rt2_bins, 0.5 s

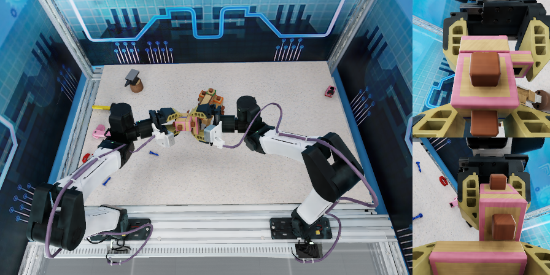R 290 48 223, 9 99 -10, 48 5 87, 63. L 297 95 234, 37 -92 -15, -48 -5 -87, 31. Camera -165 -2 933, 49 1 -87, -1 -100 -2

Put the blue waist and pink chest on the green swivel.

0 121 134 123 127 128 134 48 120 120 135 124 124 115 206
